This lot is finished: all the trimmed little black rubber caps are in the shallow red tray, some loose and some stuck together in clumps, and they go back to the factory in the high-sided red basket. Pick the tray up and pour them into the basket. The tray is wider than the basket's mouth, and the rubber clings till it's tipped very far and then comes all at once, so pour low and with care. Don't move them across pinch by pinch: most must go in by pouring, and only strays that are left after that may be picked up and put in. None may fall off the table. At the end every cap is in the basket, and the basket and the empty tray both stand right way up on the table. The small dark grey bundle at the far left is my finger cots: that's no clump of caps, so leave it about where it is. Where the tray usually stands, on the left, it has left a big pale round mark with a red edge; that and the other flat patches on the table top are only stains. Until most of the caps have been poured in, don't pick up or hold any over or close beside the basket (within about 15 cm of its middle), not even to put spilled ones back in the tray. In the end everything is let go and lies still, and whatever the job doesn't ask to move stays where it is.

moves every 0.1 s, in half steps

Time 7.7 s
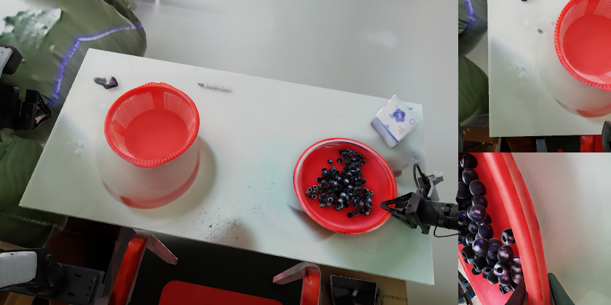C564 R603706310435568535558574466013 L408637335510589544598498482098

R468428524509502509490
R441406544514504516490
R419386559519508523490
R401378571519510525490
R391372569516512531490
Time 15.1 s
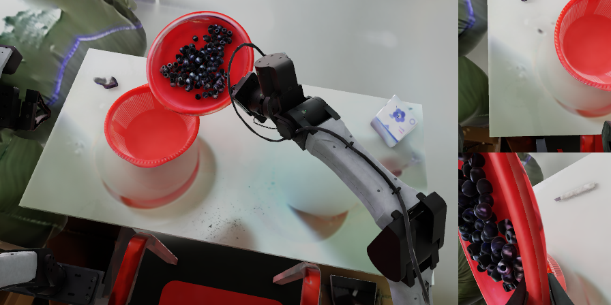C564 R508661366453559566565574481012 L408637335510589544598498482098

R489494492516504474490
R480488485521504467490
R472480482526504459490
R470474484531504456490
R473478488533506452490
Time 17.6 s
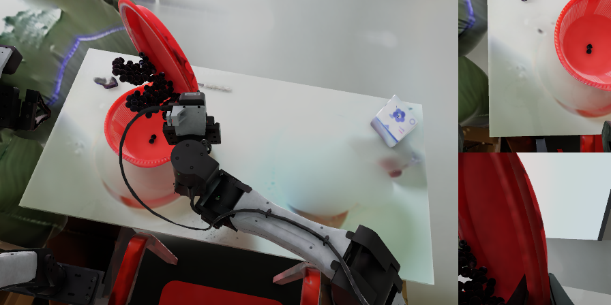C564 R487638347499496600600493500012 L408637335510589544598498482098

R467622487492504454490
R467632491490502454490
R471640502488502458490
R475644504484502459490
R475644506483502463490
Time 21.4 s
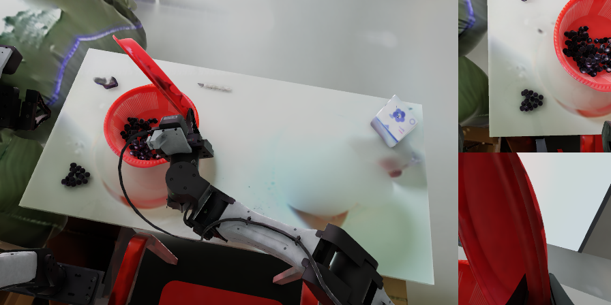C564 R485649346501494600596471498012 L408637335510589544598498482098

R601380571504492527490
R593406568501488520490
R578434560498484514490
R564458550495482509490
R538478530495484505490
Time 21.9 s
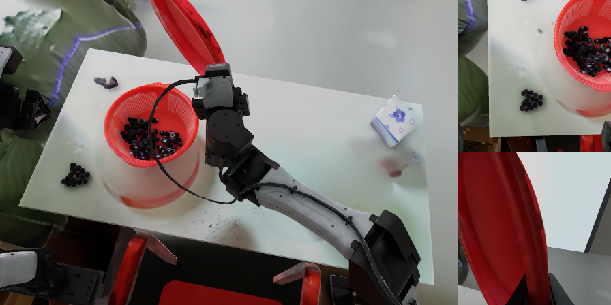C564 R501634361499495600598481500012 L408637335510589544598498482098

R544480529493484505490
R556480532490482503490
R571474541489480505490
R562468529493486507490
R565476524491486507490
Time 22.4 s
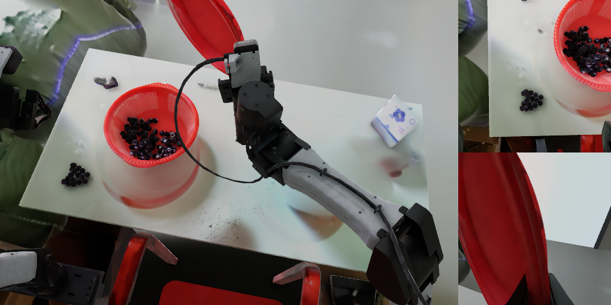C564 R512632370493502600598482507012 L408637335510589544598498482098

R568490522486482502490
R571498524482478501490
R558492517487484504490
R565498511485486506490
R568508504479484503490
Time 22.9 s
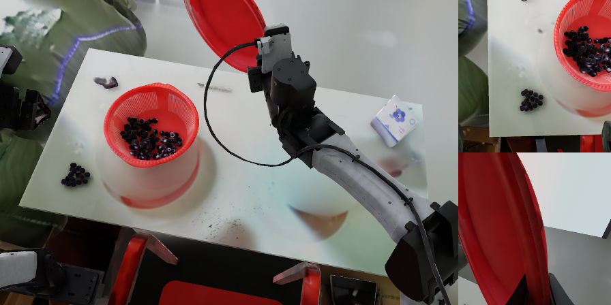C564 R524635376486513598597484517012 L408637335510589544598498482098

R574514503473480502490
R561502499483484506490
R565504495483486508490
R567514485477486507490
R573524482471482506490
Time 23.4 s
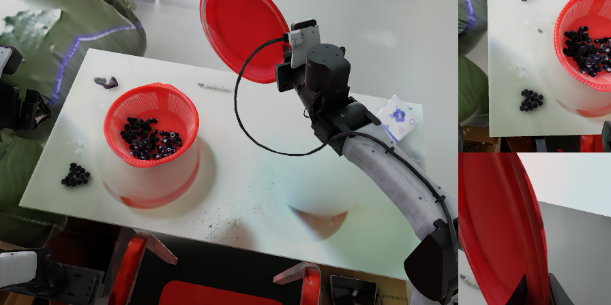C564 R537640378478529593596488526012 L408637335510589544598498482098

R582526479471484508490
R587526474470486510490
R580526467472486512490
R570526460472484514490
R567530453470484514490
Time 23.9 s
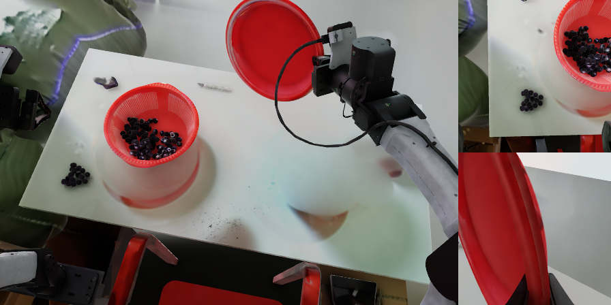C564 R555647376473547584595498532012 L408637335510589544598498482098

R566530449470486514490
R565530445469488516490
R561530440469488518490
R557528440471488518490
R556528435473490520490
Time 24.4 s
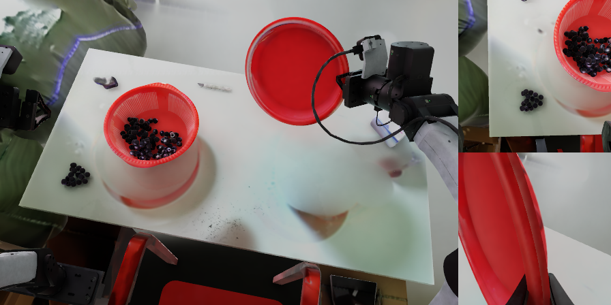C564 R569655369466561571593512533012 L408637335510589544598498482098

R554530431471490520490
R548528430473490520490
R547528428473490522490
R544530421472490524490
R539528425475490523490
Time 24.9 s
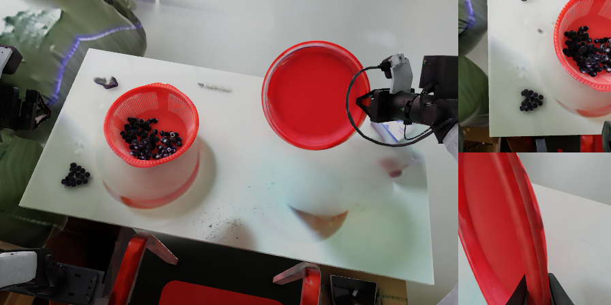C564 R582663358459571558591530528012 L408637335510589544598498482098

R535528424476490525490
R534530422476492527490
R527526425478492525490
R525528425478494527490
R524532421476494529490
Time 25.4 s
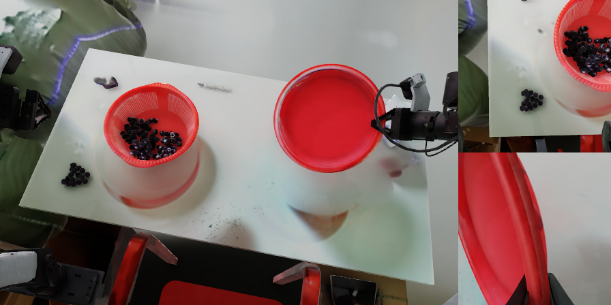C564 R591671348451575545587545520012 L408637335510589544598498482098

R519530426478494529490
R517534428480496529490
R513542427477498533490
R508544428477498531490
R508550432477500531490
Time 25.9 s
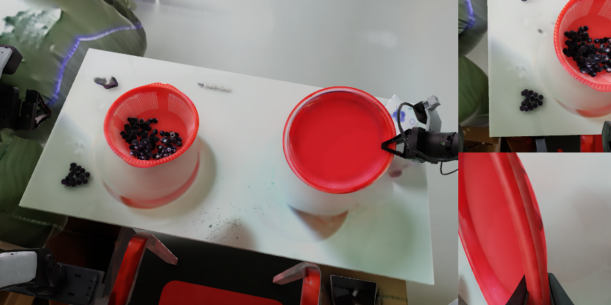C564 R598678337443574536581558510012 L408637335510589544598498482098

R504562430475500533490
R502566430473500534490
R498576431471500534490
R494580432473500532490
R492578432473502532490
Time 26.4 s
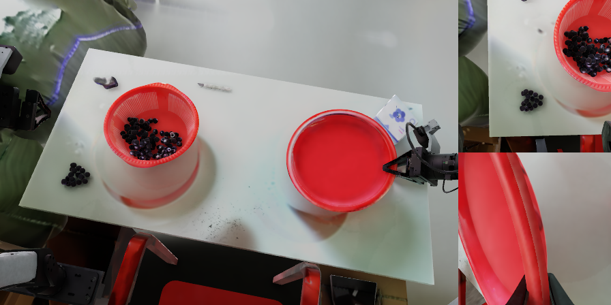C564 R601690327435571526573568497012 L408637335510589544598498482098

R490558444480500527490
R487548454484500524490
R482542459489500523490
R480544459489500523490
R483542461489502521490
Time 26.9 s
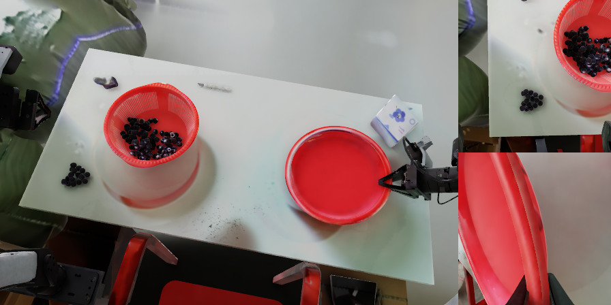C564 R601699322431569520569572491012 L408637335510589544598498482098

R485536465491502519490
R485530467493502519490
R485526467493502519490
R487528466491500517490
R487530466491500517490
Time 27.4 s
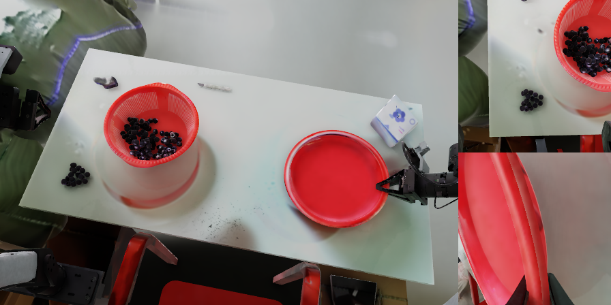C564 R600702321429567520566574489012 L408637335510589544598498482098

R487532466492500515490
R487528466492500513490
R488524468492500511490
R490522468493498509490
R490522468493498509490
R490522470493498509490
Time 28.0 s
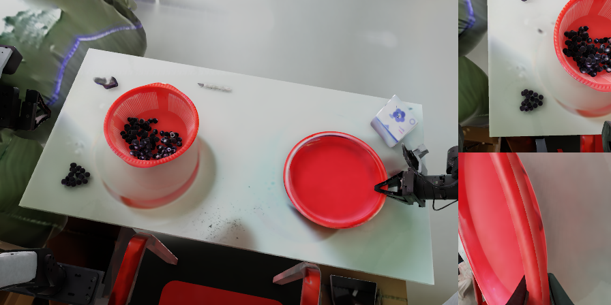C564 R600704320427565520564576488012 L408637335510589544598498482098

R490520470493498509490
R492516475493498507490
R494510483
R497506490
R499504494
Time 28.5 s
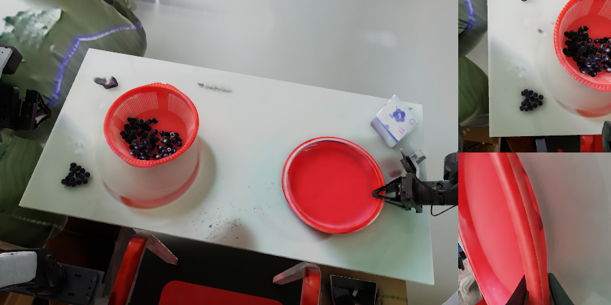C564 R599706317424563518561578487012 L408637335510589544598498482098

R501502496
hold
hold
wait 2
R502502498498502498522
R502502498498502498522
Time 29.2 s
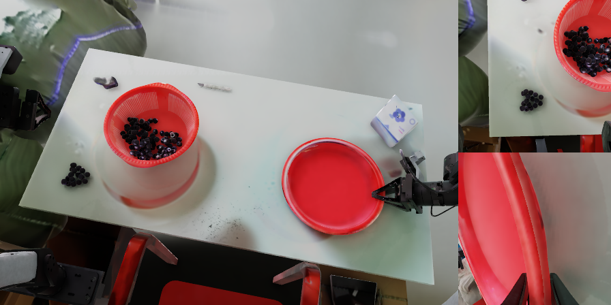C564 R599706317424563517562578487024 L408637335510589544598498482098

R500500500500502500516
hold
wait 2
R508490499500502500508
R519482497500500500508
R535468495500502498518
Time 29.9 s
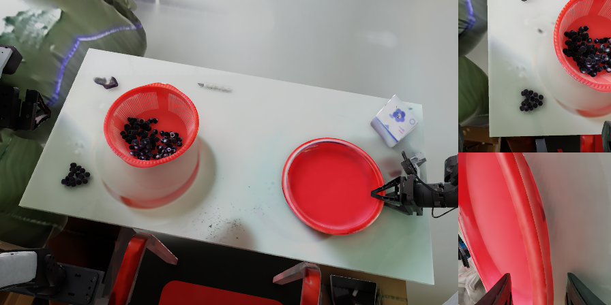C564 R599705315423561517559579483043 L408637335510589544598498482098

R553454500505504495515
R563436511511514492510
R566420518514526490500
R556402532517536492500
R543394541515542496500
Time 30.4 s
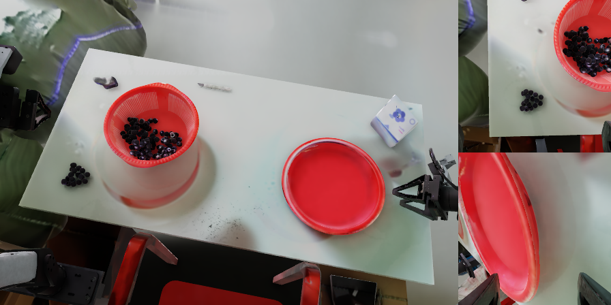C564 R610696314429565527560576475056 L408637335510589544598498482098

R521422533508530501500
R503448519503520507500
R498468514503510508500
R496470512507506505500
R496470512509502505500
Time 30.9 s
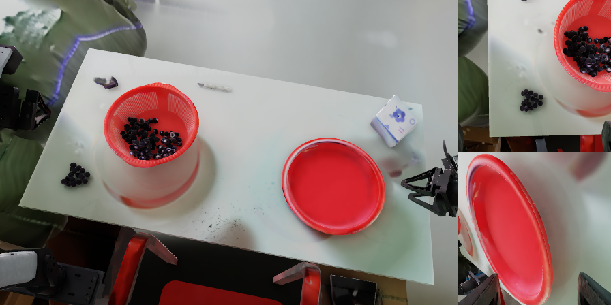C564 R612692316433566533558575468056 L408637335510589544598498482098

R496470512510502503500
R496472512510502503500
R499476510508500501500
R499486506
R501494506
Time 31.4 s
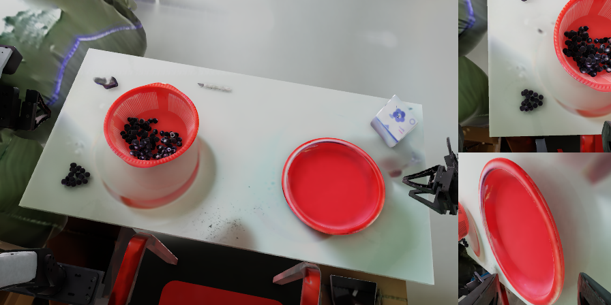C564 R612689317432563536556577469056 L408637335510589544598498482098

R501496504
R503496505
R503496505
R503498505
hold
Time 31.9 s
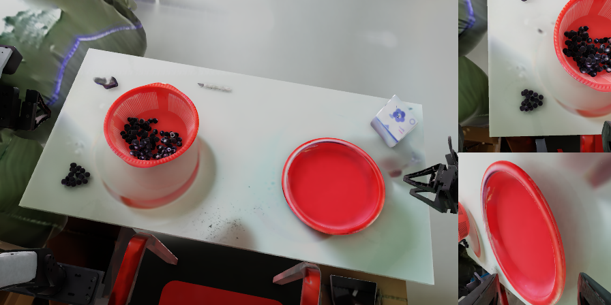C564 R612688318432563537556577470056 L408637335510589544598498482098

hold
hold
L499510504496494497500
L499520506495486495500
L499538510489476490500
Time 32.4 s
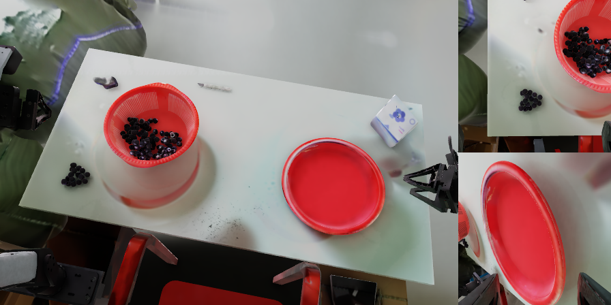C564 R612688318432563537556577471056 L408638335510590543599496486098

L496552514484468488500
L494560513480460485500
L494566513480454485500
L494568511480452487500
L495568509480450487500
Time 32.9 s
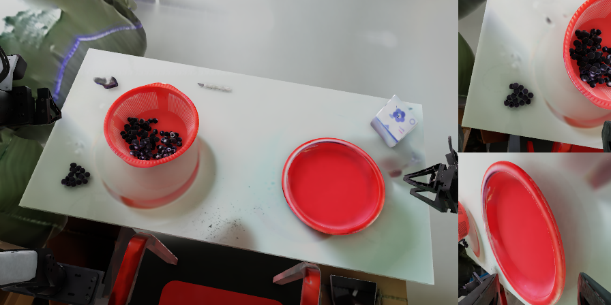C564 R612688318432563537556577471056 L407650338509593535599487510098

L495570505479450489500
L495570503479448489500
L496570499479448491495
L494572497479446491495
L495572493479446493500
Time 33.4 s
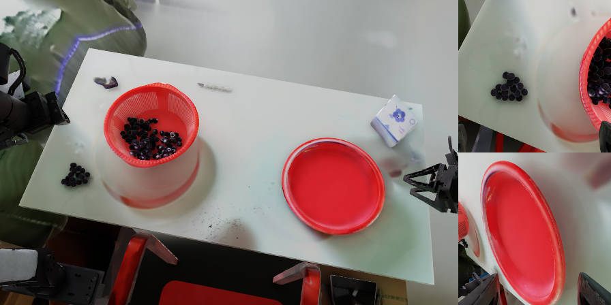C564 R612688318432563537556577471056 L407663338507597524589483541094

L495572491479446493500
L495570489480448495500
L494570487480448497500
L494570483480446499500
L495570481480446501500
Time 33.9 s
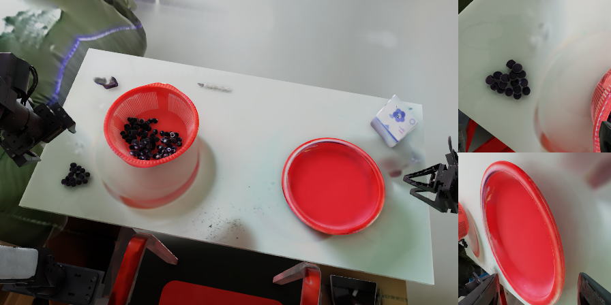C564 R612688318432564537557577471056 L406677336505599513571487569094

L493566479482448501500
L493558479484454502500
L493548481487460504500
L494532487491472505500
L496528487491478505500
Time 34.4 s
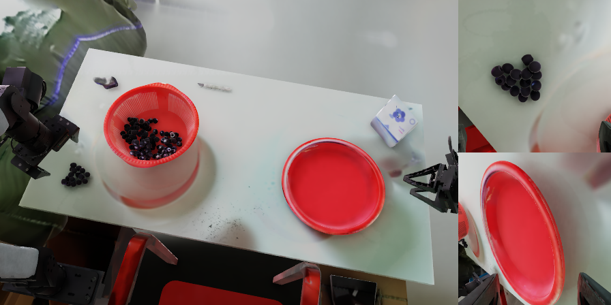C564 R612688318432564537557577471056 L406685332503600506552493585094

L495528489491480505500
L496530487491482505500
L496528487493484505500
L496526487493484505500
L496524487493484505500
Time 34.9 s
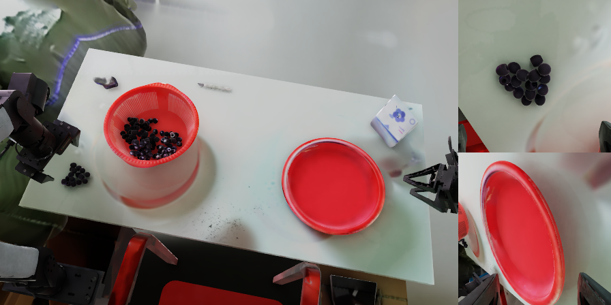C564 R612688318432564537557577471056 L406689331502600503544496590094

L495524489493486505500
L495520491493490503500
L495514493495494503500
L495510495495496503500
L495510495
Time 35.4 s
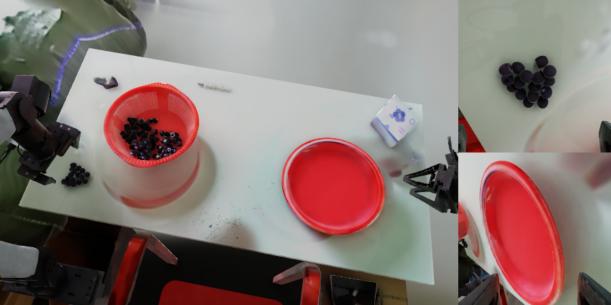C564 R612688318432564537556577471056 L406691330502600502540498592094

L495510495
L495508495
L495508495
L496506497
L498504498
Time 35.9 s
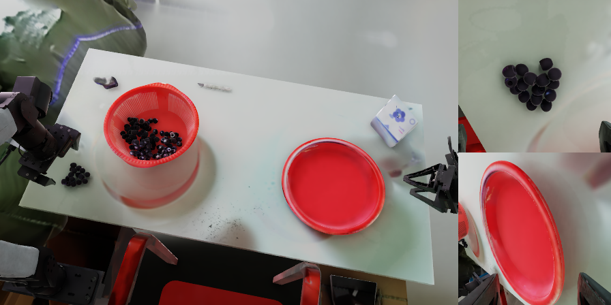C564 R612688318432564537556577471056 L405692329500600500539500592094

hold
hold
hold
L499522504
L497544506
L498556500
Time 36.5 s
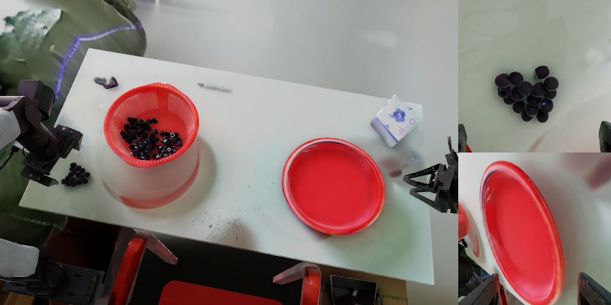C564 R612688318432564537556577471056 L405696331500600501539499592094

L497552495
L499540496
L498524498
L498518498500502500488
L498518500500502500488
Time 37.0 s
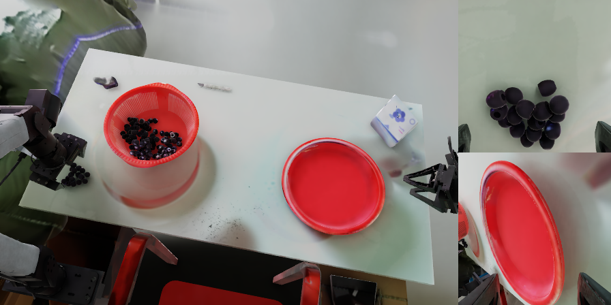C564 R612688318432564537556577471056 L405704330500600501539499592086

L498520498498502500493
L498518498
L498518498
L500516498
L498516498
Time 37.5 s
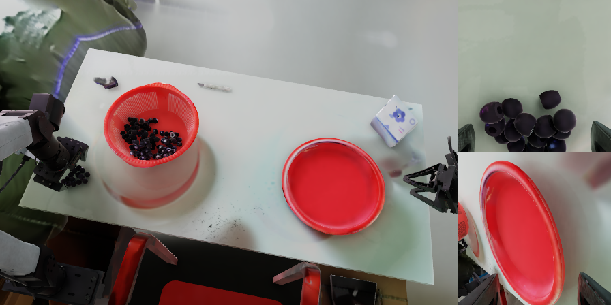C564 R612688318432564537556577471056 L405708330500600500539500592082

L498510498
L498506500
L500502500
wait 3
L498500500500502500495
L500500500500502500495
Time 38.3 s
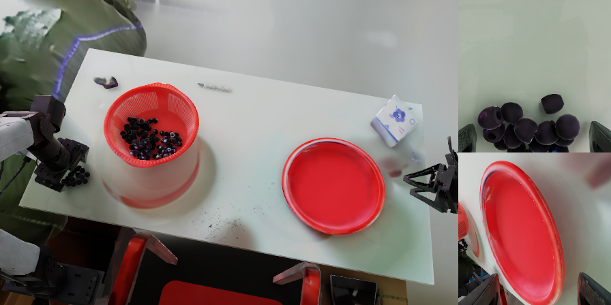C564 R612688318432564537556577471056 L405709330500600500539500592079

L500500500500502500490
L500500500500502500490
L500500500500500500490
L500500500500500500490
L500500500500500500490
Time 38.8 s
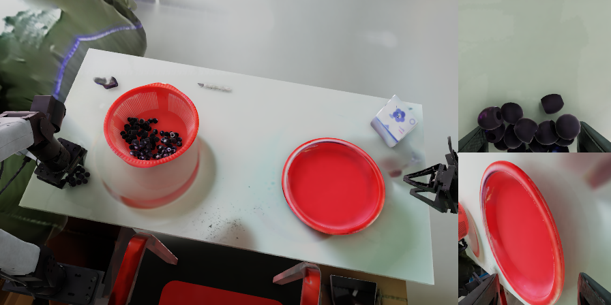C564 R612688318432564537556577471056 L405709330500600500539500592061

L500500500500500500490
L500500500500500500490
L500500500500500500490
L500500500500500500495
L500500500500500500495
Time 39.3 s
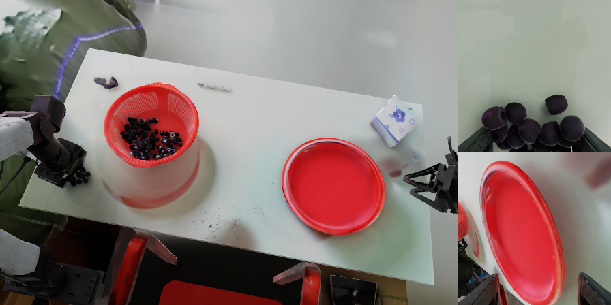C564 R612688318432564537556577471056 L405709330500600500539500592057

L500482500500500500495
L500466500500500500505
L499436504
L500410516508500499500
L500386530516500500500
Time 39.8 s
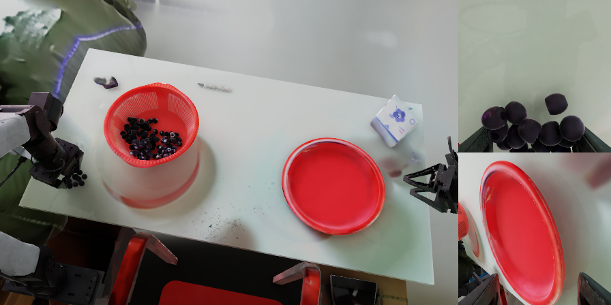C564 R612688318432564537556577471056 L405702327500600494539506592057

L500376530518500501500
L500410526514500500500
L499444524514500500500
L500470516510500499500
L501474510508500499500
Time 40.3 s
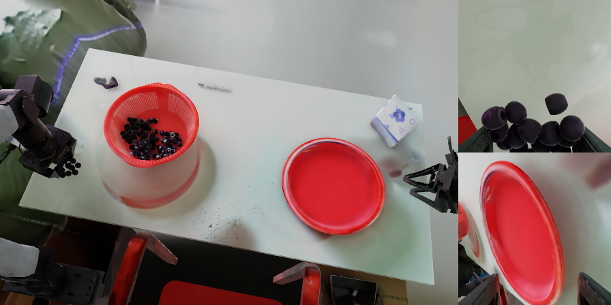C564 R612688318432564537556577471056 L405692329500600497539503592057

L500474512508500499500
L500474512508500499500
L500478512508500499500
L499484508506500501500
L500492502
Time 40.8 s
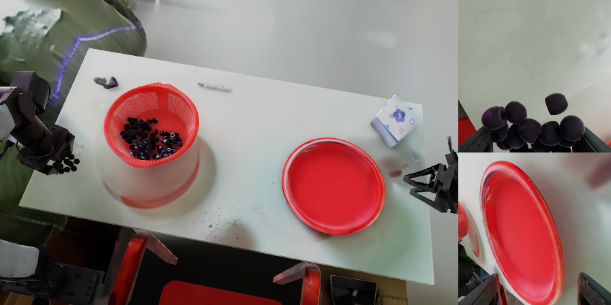C564 R612688318432564537556577471056 L405689331500600500540500592057

hold
hold
hold
L509482505502504500500
L518464513504508501500
L544450531510516499500
